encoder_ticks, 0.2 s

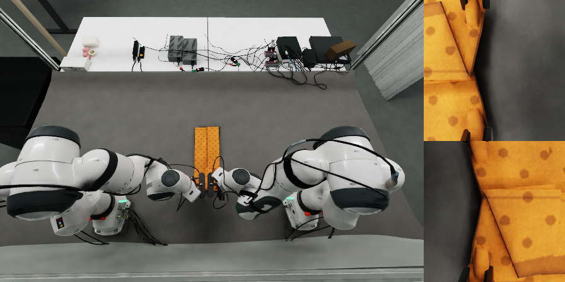R joints 69 17 12 -152 14 181 -22, 66 -56 33, -2 23 -97, 100 1 -2, 14. L joints -68 14 -13 -154 -3 180 12, 63 68 39, -3 -22 -97, -100 -2 4, 13. Camera -63 -5 1060, 39 -2 -92, -2 -100 2
2836,2241,2188,319,2205,4110,1795,14,1280,2209,1900,295,2014,4097,2181,13

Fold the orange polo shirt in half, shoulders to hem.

2698,2062,2272,305,2292,3936,1685,0,1468,2041,1744,289,1808,3937,2404,0
